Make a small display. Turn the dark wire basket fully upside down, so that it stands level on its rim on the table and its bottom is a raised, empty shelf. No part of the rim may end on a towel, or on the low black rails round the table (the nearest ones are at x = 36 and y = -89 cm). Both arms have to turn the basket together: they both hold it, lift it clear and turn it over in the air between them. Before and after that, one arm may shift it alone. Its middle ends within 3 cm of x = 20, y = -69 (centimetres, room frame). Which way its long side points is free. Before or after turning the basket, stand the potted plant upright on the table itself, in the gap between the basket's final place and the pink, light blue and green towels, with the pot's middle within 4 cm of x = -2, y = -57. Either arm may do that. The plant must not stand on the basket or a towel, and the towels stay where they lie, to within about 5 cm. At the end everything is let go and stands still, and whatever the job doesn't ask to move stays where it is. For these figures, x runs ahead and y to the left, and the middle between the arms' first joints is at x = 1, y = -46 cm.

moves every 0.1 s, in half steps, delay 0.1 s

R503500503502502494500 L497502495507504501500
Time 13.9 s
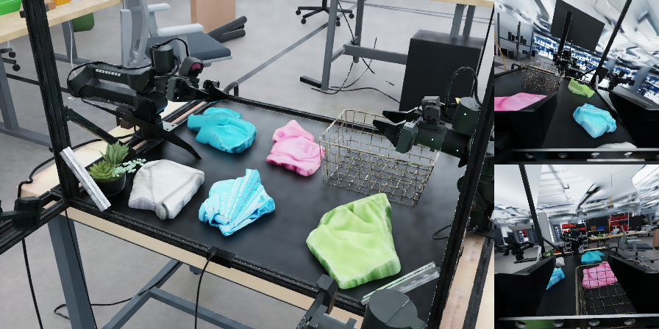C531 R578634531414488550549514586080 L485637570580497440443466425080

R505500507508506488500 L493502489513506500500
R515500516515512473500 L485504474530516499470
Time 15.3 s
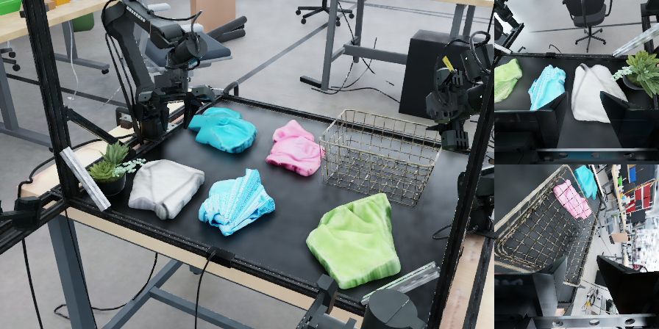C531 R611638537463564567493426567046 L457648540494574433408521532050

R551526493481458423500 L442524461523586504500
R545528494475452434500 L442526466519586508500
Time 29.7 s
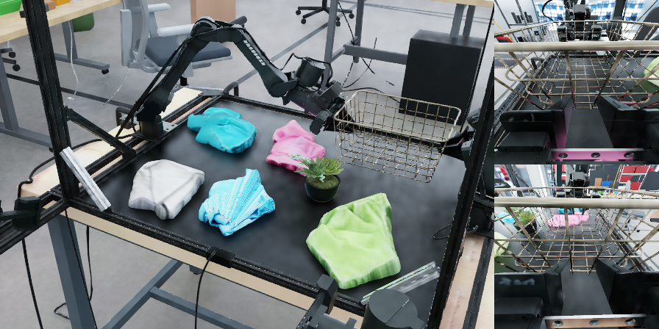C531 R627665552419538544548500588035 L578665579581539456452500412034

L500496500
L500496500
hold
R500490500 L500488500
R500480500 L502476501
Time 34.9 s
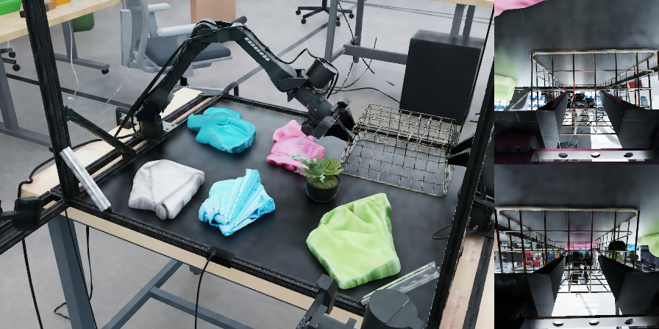C531 R631667547419543539456499410052 L576670574575555463545500589051

R550474485500504500528 L451456524500502500528
R546474489500508500529 L452450525500500500529
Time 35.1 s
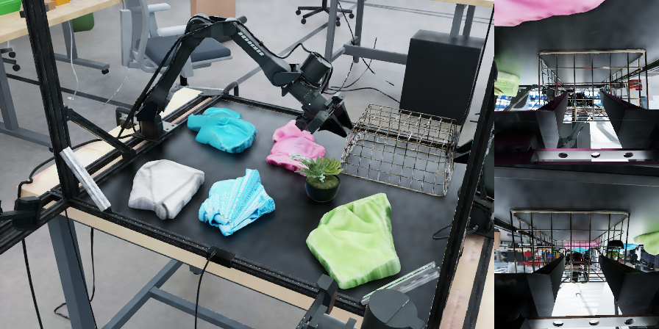C531 R636665545419543539456500410057 L572666576575555462545500589056

R534480497500508500518 L463454518500500500518
R524486502500508500500 L474462512
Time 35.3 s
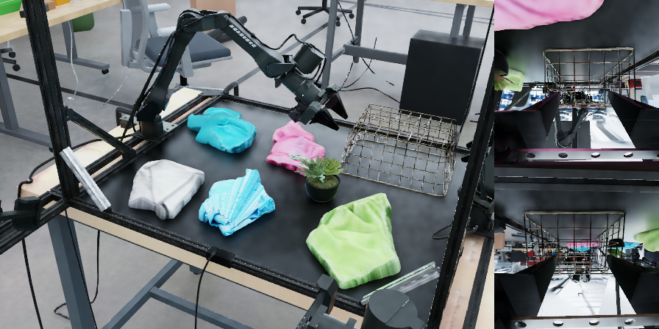C531 R640662544420543542453499412078 L567660579575555462545500589077

R515492505 L484478507
R509496505 L489484504
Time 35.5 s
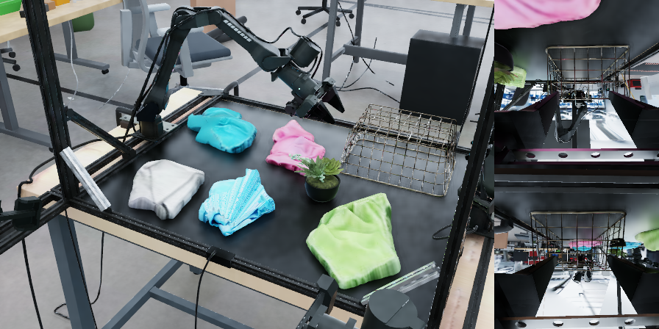C531 R642661544421543544452500412079 L565657580575554462545500589078

R503498503 L497494503
L497500500
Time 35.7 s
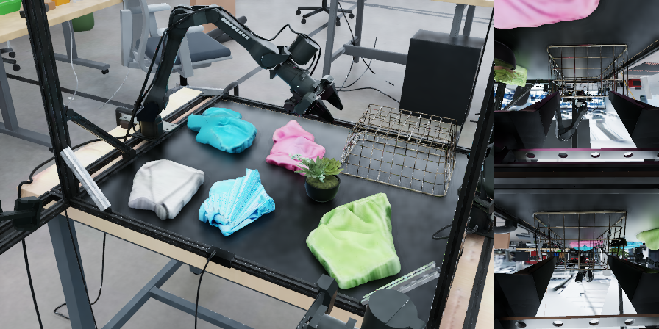C531 R643661545421543544451500413079 L564656580575555462545500589078

hold
hold
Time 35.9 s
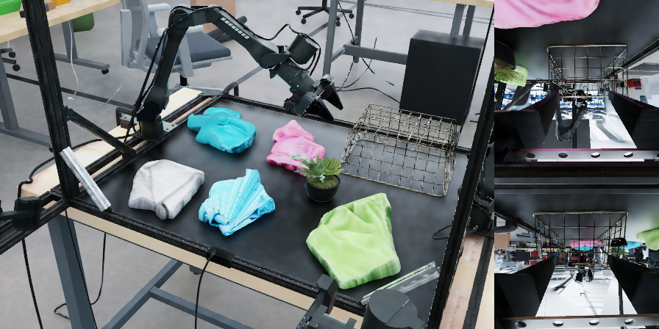C531 R643661545421543544451500413079 L564655580575555462545500589078

hold
hold
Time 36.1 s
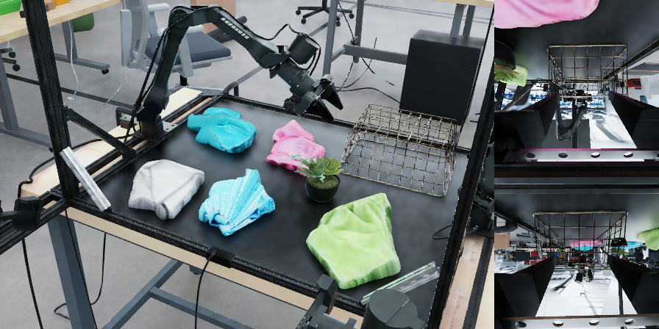C531 R643661545421543544451500413079 L564655580575555462545500589078

hold
hold
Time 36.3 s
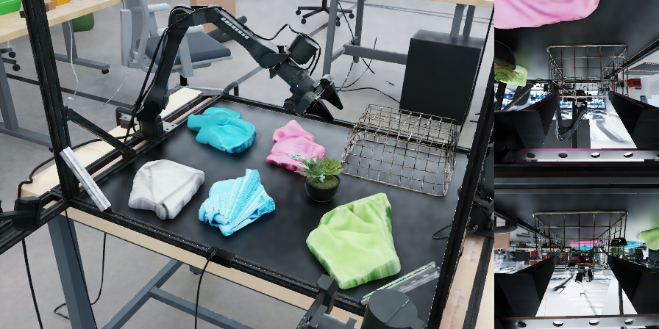C531 R643661545421543544451500413079 L564655580575555462545500589078

hold
hold
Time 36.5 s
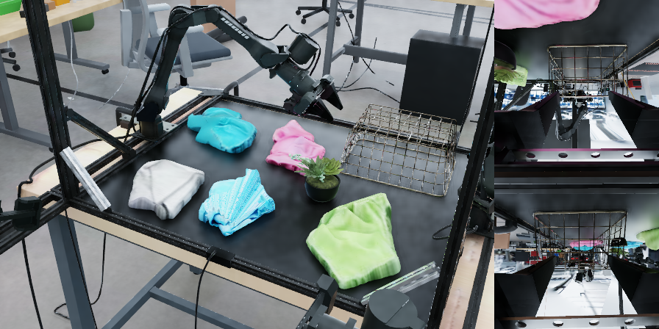C531 R643661545421543544451500413079 L564656580575555462545500589078

hold
hold
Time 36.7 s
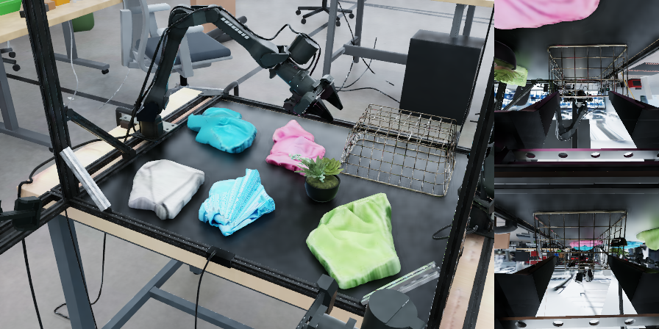C531 R643661545421543544451500413079 L564656580575555462545500589078

hold
hold
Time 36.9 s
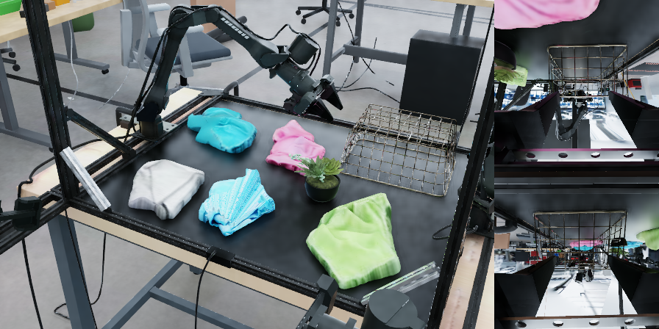C531 R643661545421543544451500413079 L564656580575555462545500589078

done
